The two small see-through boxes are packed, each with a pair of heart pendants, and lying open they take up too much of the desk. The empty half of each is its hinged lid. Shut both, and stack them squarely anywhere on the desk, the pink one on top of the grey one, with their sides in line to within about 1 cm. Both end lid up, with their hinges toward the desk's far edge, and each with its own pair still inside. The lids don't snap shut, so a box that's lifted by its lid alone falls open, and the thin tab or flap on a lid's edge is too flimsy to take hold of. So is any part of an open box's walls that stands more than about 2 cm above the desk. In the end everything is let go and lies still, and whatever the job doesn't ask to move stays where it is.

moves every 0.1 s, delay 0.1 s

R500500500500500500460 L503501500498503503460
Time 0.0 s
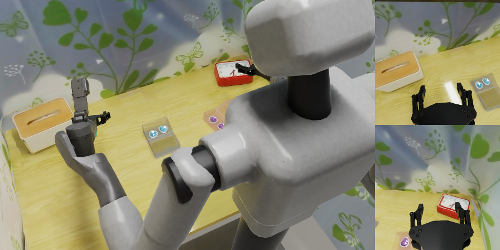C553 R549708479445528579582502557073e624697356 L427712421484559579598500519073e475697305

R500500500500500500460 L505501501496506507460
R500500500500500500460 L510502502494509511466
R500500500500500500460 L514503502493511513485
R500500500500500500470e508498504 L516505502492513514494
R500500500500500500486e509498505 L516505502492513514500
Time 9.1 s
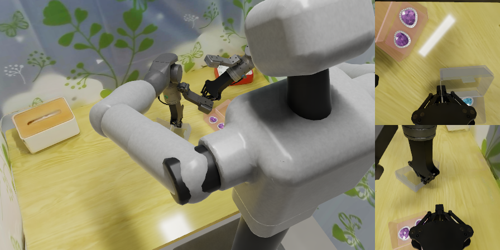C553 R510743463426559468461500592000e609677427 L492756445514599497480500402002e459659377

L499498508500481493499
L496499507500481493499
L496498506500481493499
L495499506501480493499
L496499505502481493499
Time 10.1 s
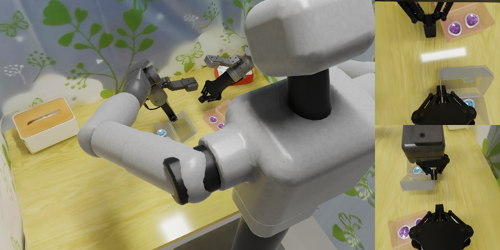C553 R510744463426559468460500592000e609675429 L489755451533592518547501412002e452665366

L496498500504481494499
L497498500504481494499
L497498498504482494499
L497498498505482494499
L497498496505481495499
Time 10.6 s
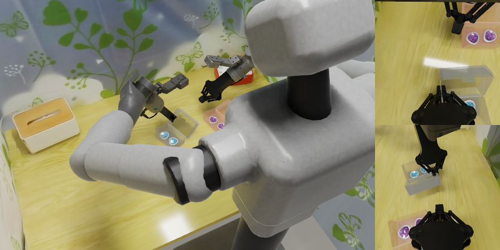C553 R510744463426559468460500592000e609675429 L487754452533587537574501432002e449672354

L498498496505481495499
L499498495506482495499
L498498494506482496499
Re500495504 L498498493505481496499
Re500495504 L500498493506481496499e519527470
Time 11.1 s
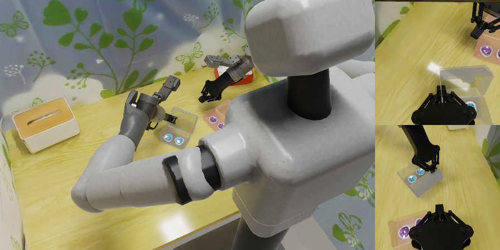C553 R510743463425558468461500592000e609675429 L485753451522581555592501461002e452682339

R502501501 L500499493506482497499e523527470
L503499493506482497499
L503498492507481497499
L503498492507481498499
L504499491506482498499
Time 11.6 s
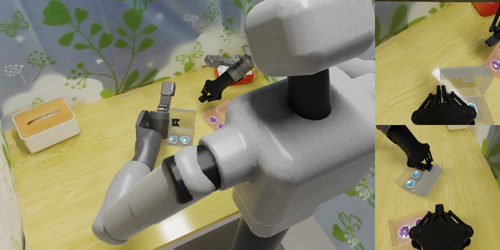C553 R510743463426559468460500592000e610674430 L483752448505574568600502491002e462693327

L505499492507482498499
R500501500 L505499491507481499499
R500501501500499500500 L505498491506482500499
Re496496504 L505499494504490500499
R498501500 L504499495504491500499
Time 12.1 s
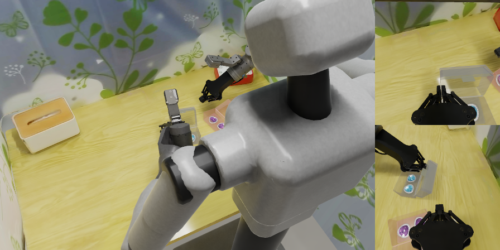C553 R510743463426558467460500592000e609673430 L485751444482565574597500523002e478701319

R499503500500498500500 L501498495504487501499
R500503501 L505500494504488500499
R498502500500498500500 L505500494504489501499
R498503500 L505501493504487501499
R497501500 L506501496502492500499e520504499
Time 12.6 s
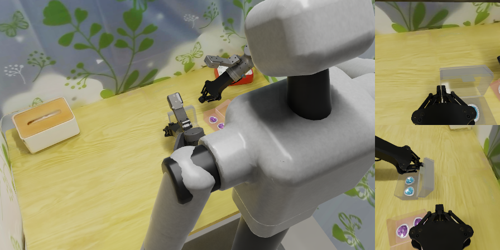C553 R510745463427559466458500591000e607673431 L485750442464558572589500545002e487703317

L504502498
hold
L498500500
hold
hold
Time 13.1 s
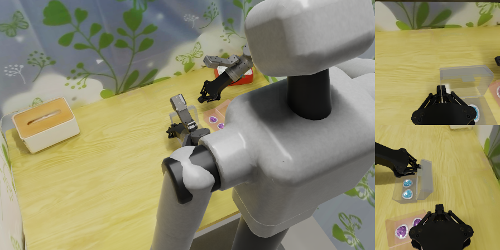C553 R510745463427559466458500591000e605673431 L486751441463559572589500546002e491704317

hold
hold
R490509494
R479518488
R483514489
R487513492
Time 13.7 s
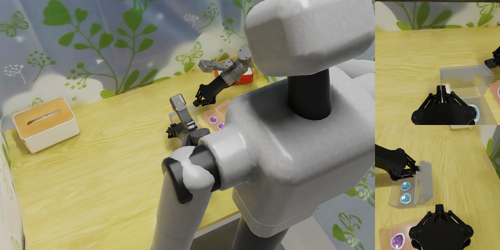C553 R504749460427558465457500590000e600674430 L486751441462559572589500546002e491704317

R487514494
R489509494 L500500500500500500521
R497503499 L500500500500500500521
L500500499500500500516
hold
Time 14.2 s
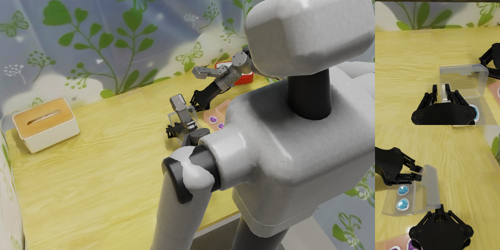C553 R500753459427559466458500591000e594675429 L486751441462559572589500546021e491704317

hold
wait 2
L504493492
L509486483
L497485478
L484486476
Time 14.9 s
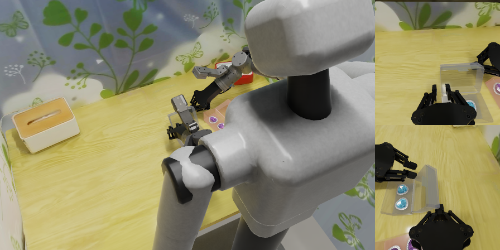C553 R501753459427559466458500591000e595675429 L487747437462559572589500546021e491703314

L480490482
R502490495 L484492486
R504481491 L485492485
R509477484 L488493488498505499479
R510476479 L494496494496509498479
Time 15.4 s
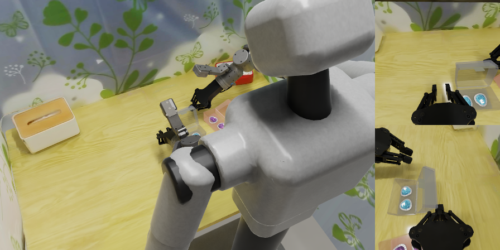C553 R502747456427559466458500591000e604675429 L479742428465560572590500543012e483699304

R512479476 L493496498495513499489e477491494
R512482476 L492495499495516498500
R512493476 L490496501496517498500
R511501477 L489497503497518499500
R511508479 L491500504497518499500
